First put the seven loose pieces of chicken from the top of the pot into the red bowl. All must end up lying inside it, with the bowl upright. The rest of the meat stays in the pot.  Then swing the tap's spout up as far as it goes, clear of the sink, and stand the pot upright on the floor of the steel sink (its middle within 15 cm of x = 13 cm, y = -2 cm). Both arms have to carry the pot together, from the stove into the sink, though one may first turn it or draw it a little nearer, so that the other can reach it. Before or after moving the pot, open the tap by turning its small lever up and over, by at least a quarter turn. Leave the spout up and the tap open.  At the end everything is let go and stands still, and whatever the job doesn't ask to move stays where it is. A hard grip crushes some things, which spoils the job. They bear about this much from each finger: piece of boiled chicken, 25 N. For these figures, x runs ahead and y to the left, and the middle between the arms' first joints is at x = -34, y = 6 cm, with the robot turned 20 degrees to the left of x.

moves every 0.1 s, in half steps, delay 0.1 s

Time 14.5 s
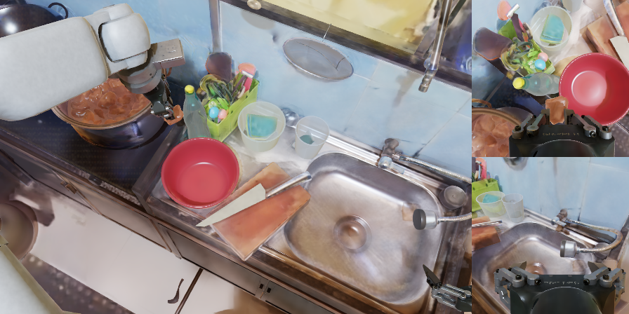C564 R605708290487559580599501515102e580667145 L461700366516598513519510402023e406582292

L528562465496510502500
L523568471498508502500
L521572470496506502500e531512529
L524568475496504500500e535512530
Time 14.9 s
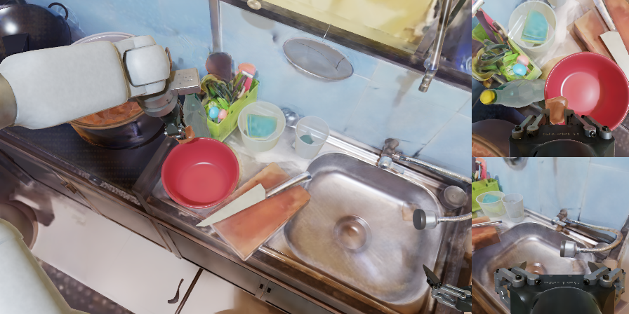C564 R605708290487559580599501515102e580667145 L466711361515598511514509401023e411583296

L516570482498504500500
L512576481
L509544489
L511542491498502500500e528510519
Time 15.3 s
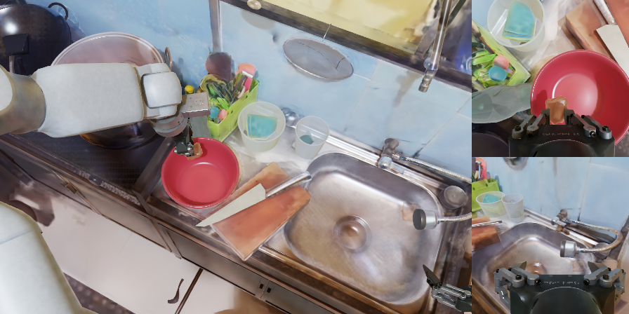C564 R605708290487559580599501515102e580667145 L468725357514599510512508401023e416587301

L515554494e535518526
L508570485498504502500
L503546490
L506534495
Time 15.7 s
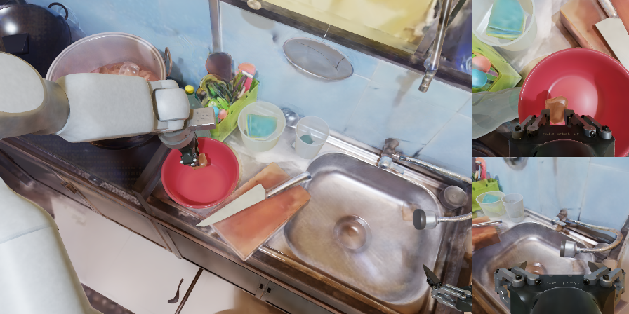C564 R605708290487559580599501515102e580667145 L471735355514599509510507401023e421591306

L508532497
L509536491
L508526495e519510512
L508520499e521506510
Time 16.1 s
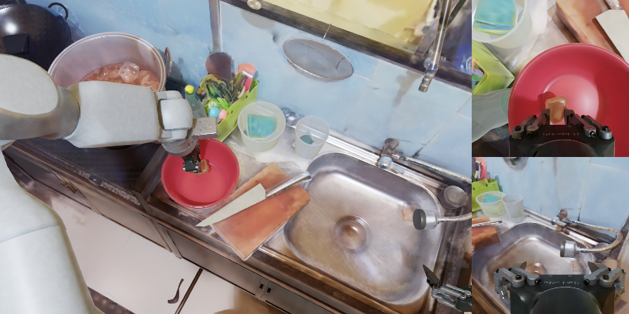C564 R605708290487559580599501515102e580667145 L472742354514599509510507401023e422595308

L502518500
L502516498
L502514496
L504514498500502500500
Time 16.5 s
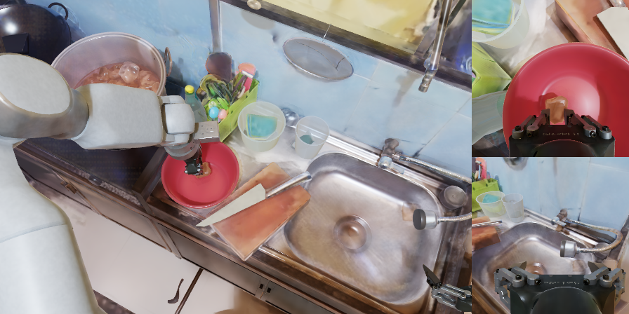C564 R605708290487559580599501515102e580667145 L472745354514599509510508401023e425597309

L504514498
L504510500
L502504500
L504502502
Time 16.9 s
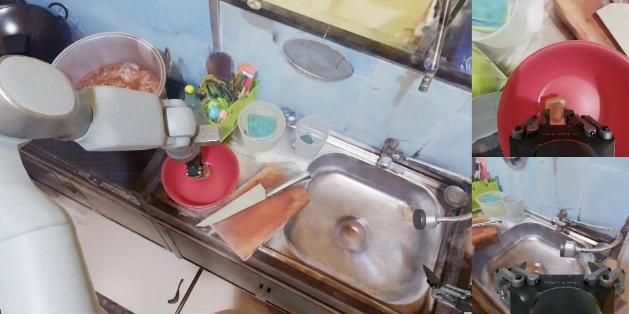C564 R605708290487559580599501515102e580667145 L473747353514599509509507401023e425598310

hold
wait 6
L500498500500500500526
L500498500500500500526
L500496500498500500519
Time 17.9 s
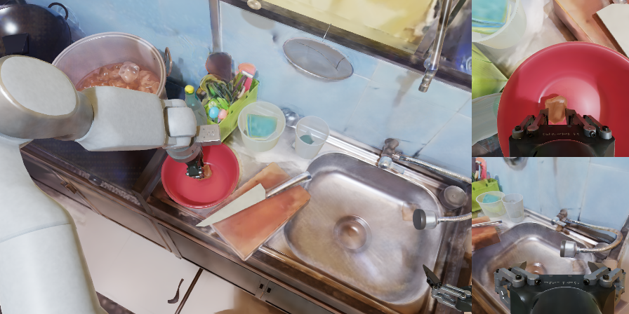C564 R605708290487559580599501515102e580667145 L473747354514599509509508401035e426598310

L500496500498500500506
L498466502
L498438502
L495410507
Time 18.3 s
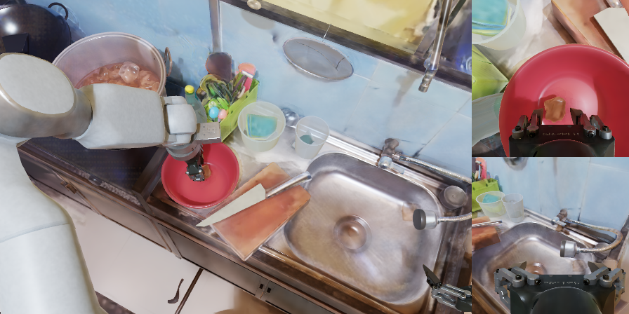C564 R605708290487559580599501515102e580667145 L473743354514599508509507401047e425595309

L488400503
L483392508
L481392510
L468398520498500502500e494436462
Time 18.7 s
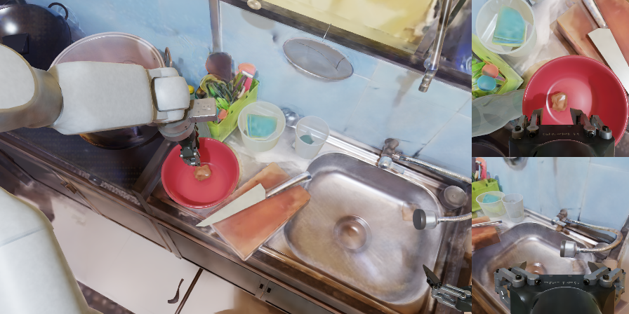C564 R605708290487559580599501515102e580667145 L472723355514599508509507401047e421582302

L459404529e500442466
L442416544500500504500
L431424554498500504500
L433444551
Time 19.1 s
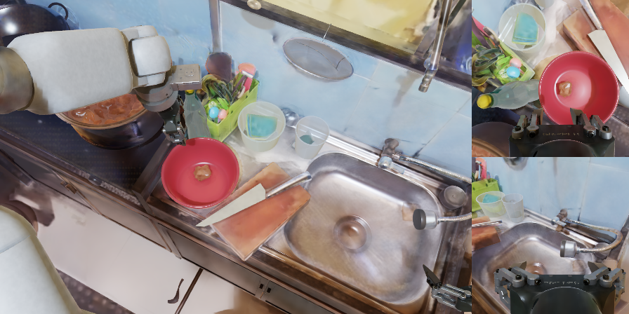C564 R605708290487559580599501515102e580667145 L463704360513599505507504400047e420572296

L437458553500498502500
L442468544
L439472547498500502500
L436476545
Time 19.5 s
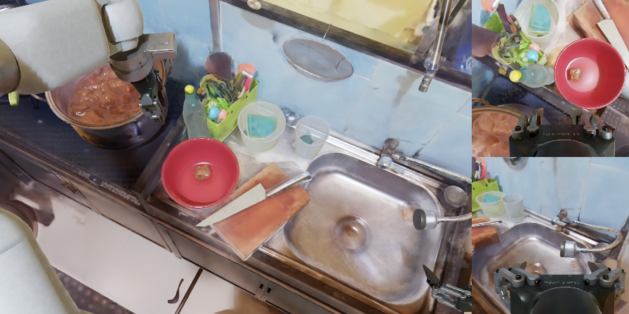C564 R605708290487559580599501515102e580667145 L452696369512599504507503400047e420572295

L437478547498498504500e493522511
L437494547e494532517
L441508549498500500500
L438514543
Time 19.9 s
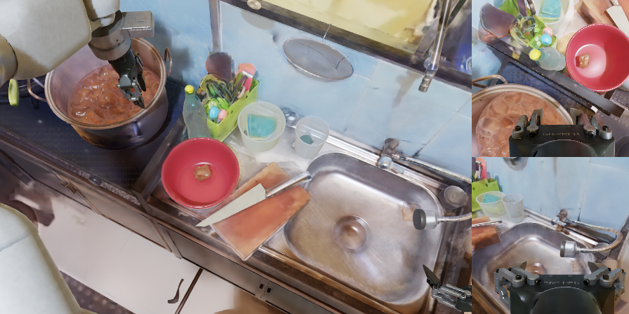C564 R605708290487559580599501515102e580667145 L441694378511599502506501400047e420577298

L448532540
L459550531500498502500
L468558520
L479534514
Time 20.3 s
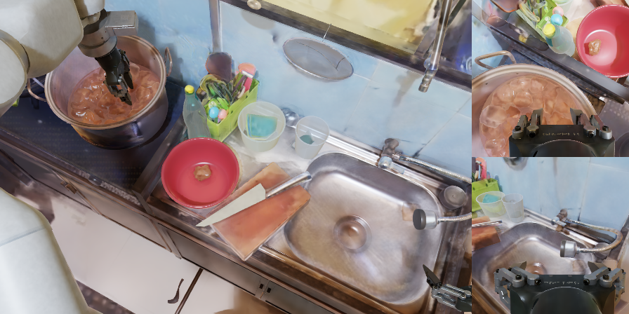C564 R605708290487559580599501515102e580667145 L430703384510600500506500400047e421586304

L489528511
L495530509
L494536503
L494526503
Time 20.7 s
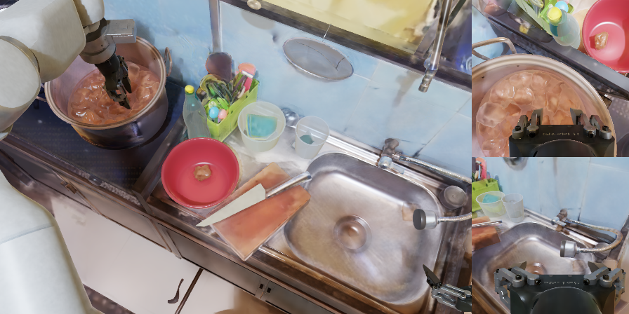C564 R605708290487559580599501515102e580667145 L429708386510600501506500400047e422591306

L496518504
L496516502
L498514502
L498514502
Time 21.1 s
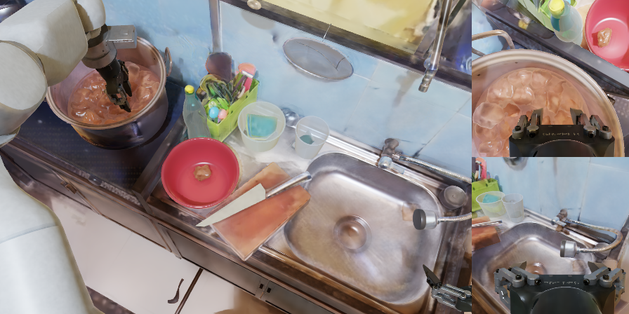C564 R605708290487559580599501515102e580667145 L428712387510600501506500400047e422594307

L498512502
L498514500
L498510500
L498504500
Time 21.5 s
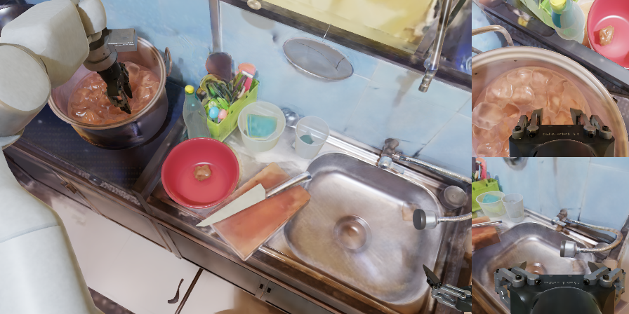C564 R605708290487559580599501515102e580667145 L428715387510600501506500400047e422595308

hold
hold
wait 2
L504524500
L504550500
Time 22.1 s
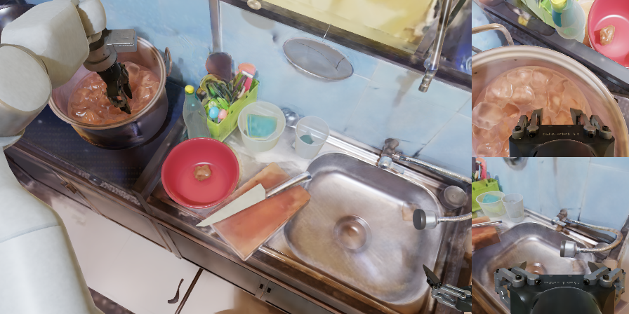C564 R605708290487559580599501515102e580667145 L428716388510600501506501400047e423597308

L506564495
L504562498
L504546502500500502495
L502536502498500502495
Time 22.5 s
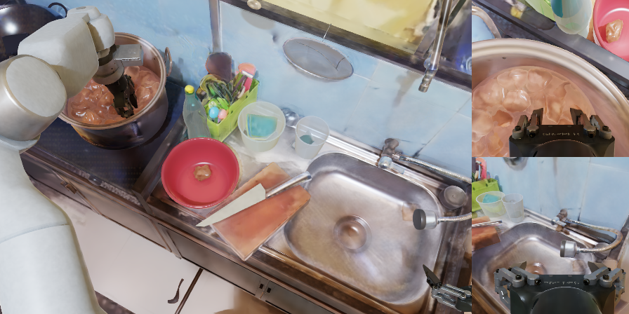C564 R605708290487559580599501515102e580667145 L429727387510600501506500400047e424603310

L500516504500500500490
L498506502500500500490
L498500500500500500490
L498500498500500500490
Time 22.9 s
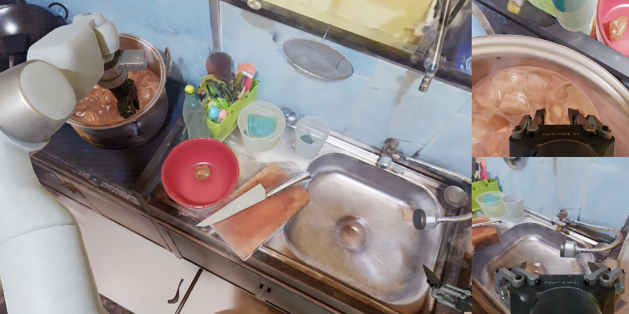C564 R605708290487559580599501515102e580667145 L429730387509600500506500400036e425606311

L498500498500500500490
L498500498500500500490
L498500498500500500490
L498500500500500500490
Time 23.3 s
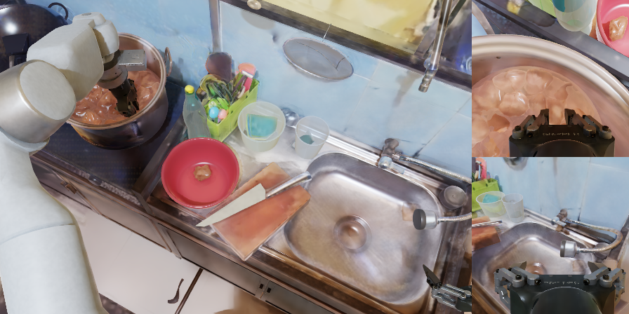C564 R605708290487559580599501515102e580667145 L429731387509600500506500400025e425605311

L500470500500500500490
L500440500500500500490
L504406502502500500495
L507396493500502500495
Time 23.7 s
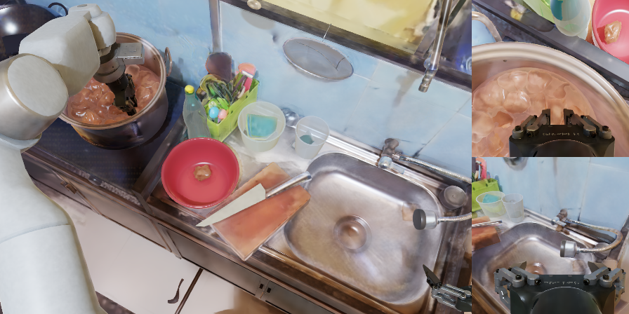C564 R605708290487559580599501515102e580667145 L429720387509600500506500400021e424598309

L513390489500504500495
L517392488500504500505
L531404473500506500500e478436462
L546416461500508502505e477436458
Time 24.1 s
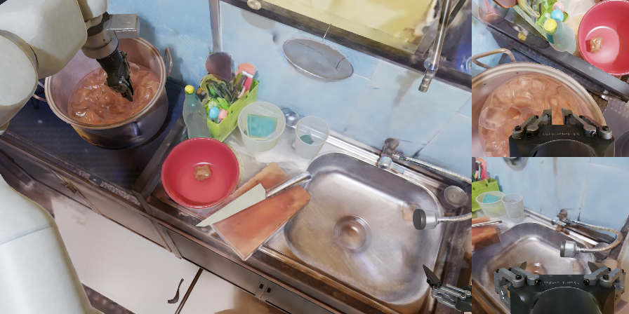C564 R605708290487559580599501515102e580667145 L432701385509600500503500400017e422587304

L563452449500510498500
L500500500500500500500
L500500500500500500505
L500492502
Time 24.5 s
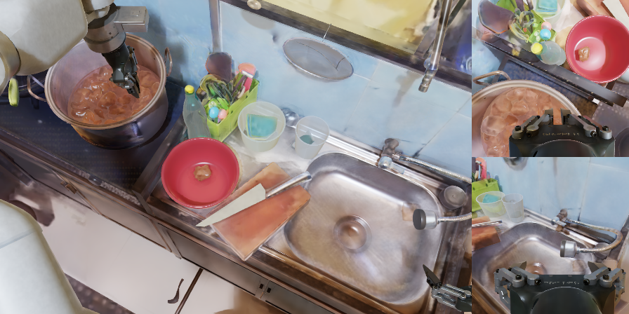C564 R605708290487559580599501515102e580667145 L437694380509600500500500400013e419579299

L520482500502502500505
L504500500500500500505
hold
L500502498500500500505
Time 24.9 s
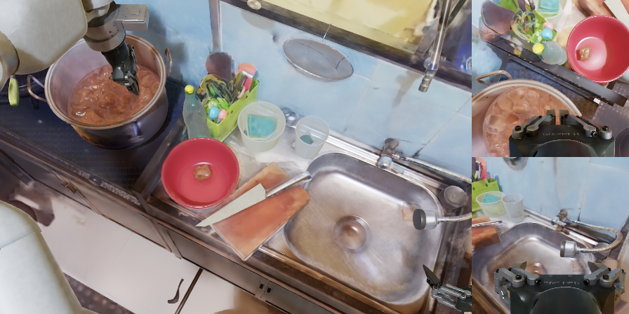C564 R605708290487559580599501515102e580667145 L438692380509600501500501400007e419579299

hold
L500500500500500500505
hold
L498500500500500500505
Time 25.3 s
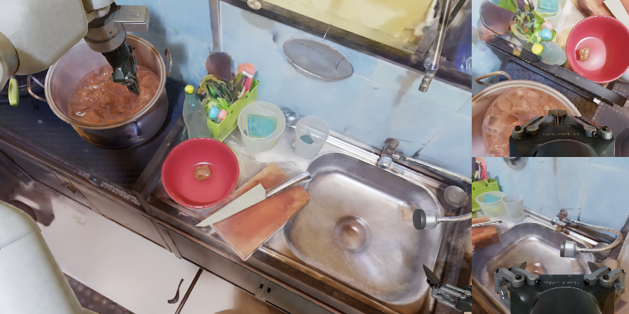C564 R605708290487559580599501515102e580667145 L438692380509600501500501400002e419579299

L498500500
L500500500500500500505
L500500500
hold
L485518508500498496540
L470536517499494490540
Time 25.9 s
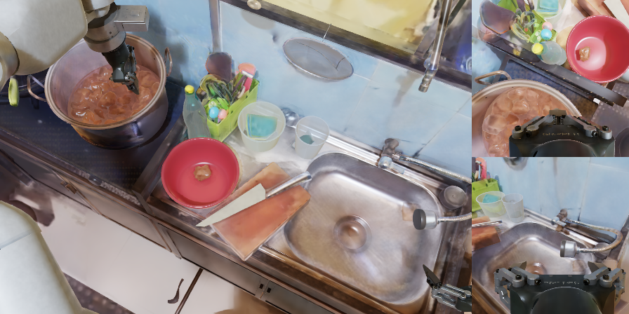C564 R605708290487559580599501515102e580667145 L438693381510600501500501400008e418581300

L460556518499492490540
L466558518499494494521
L477554514499496494509
L487532509
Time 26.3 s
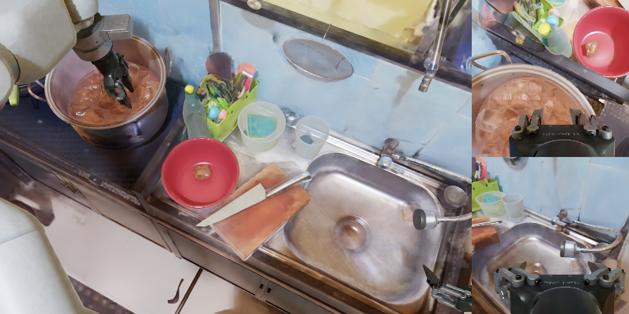C564 R605708290487559580599501515102e580667145 L431703383515599500504500400047e417588302

L489526509
L493526511
L492532505
L496524504502500498500
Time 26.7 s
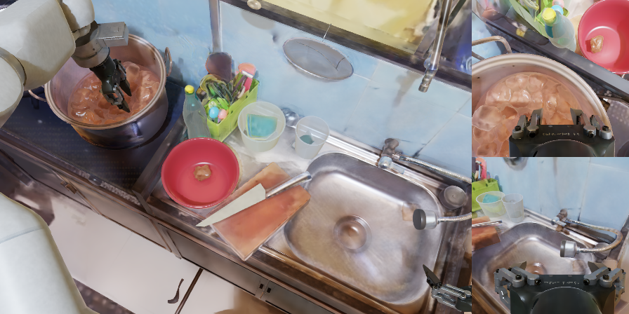C564 R605708290487559580599501515102e580667145 L429709384516599500505499400048e416593304

L499516506
L496514502
L498514502
L498512502
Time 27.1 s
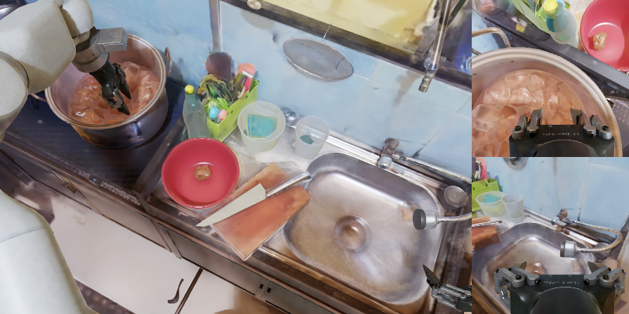C564 R605708290487559580599501515102e580667145 L428713385517599501505500400048e416596305

L498512504
L498512504500498498500
L500508502
L502502502
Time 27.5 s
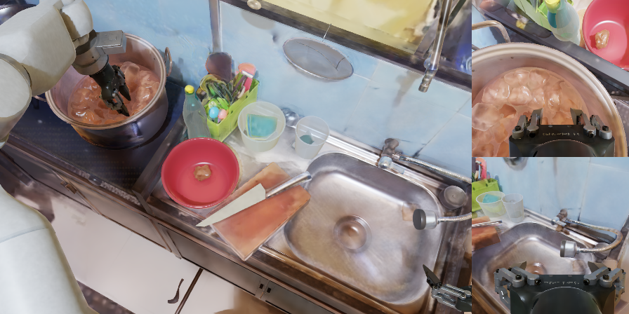C564 R605708290487559580599501515102e580667145 L427715385517598501506500400048e416598305

hold
hold
hold
L504502500
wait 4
L502504500
L502510500
L502514500
L504514500
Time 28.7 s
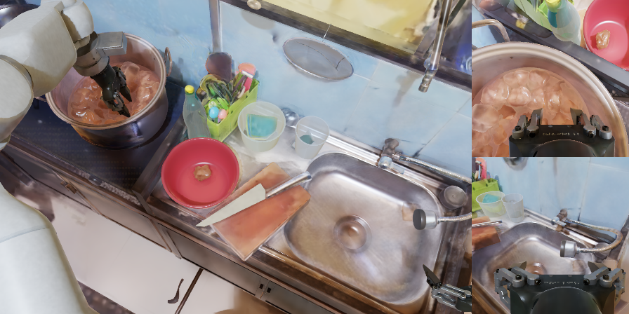C564 R605708290487559580599501515102e580667145 L427717385518598501506500400048e416599306

L504512502
L504512502
L502512502
L502512502
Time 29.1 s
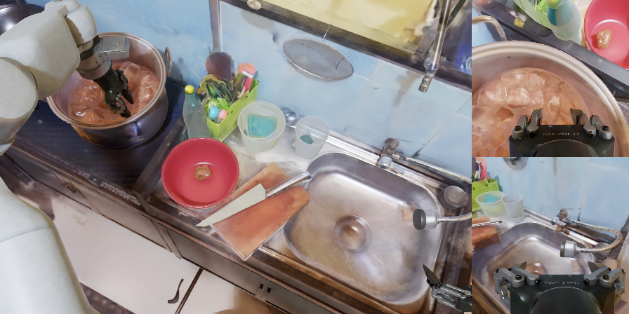C564 R605708290487559580599501515102e580667145 L428719385518598501506500400048e417600306

L502512502
L504514502
L504514502
L502512500
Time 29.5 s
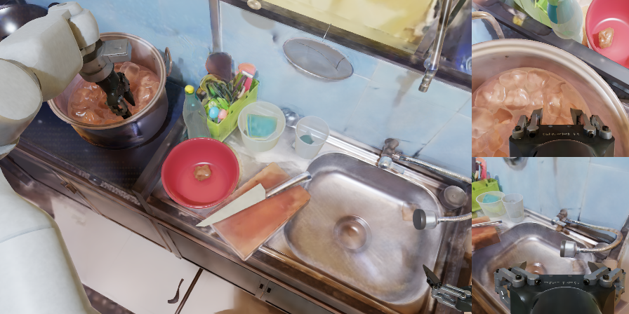C564 R605708290487559580599501515102e580667145 L428722385518598501506500400048e417602307

L502512500
L502512502
L502512502
L502512502
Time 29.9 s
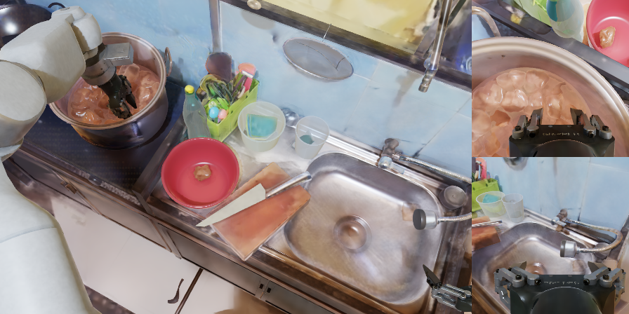C564 R605708290487559580599501515102e580667145 L429724385518598501506500400048e418603307

L504512502
L504514500
L504512502
L502512502
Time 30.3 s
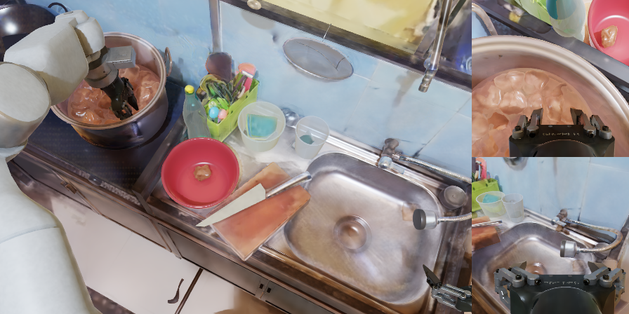C564 R605708290487559580599501515102e580667145 L429727385518598501506500400048e418605308

L502512502
L502512502
L502510502
L502508502
